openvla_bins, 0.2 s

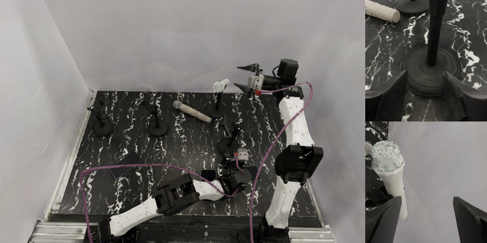R 235 -190 861, -92 -24 32, 10 -91 -40, 68. L 226 145 973, 3 -80 60, 100 5 2, 45. Camera 943, 2 -57 -82

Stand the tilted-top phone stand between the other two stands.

128 128 129 127 128 128 191 132 129 128 128 128 129 129
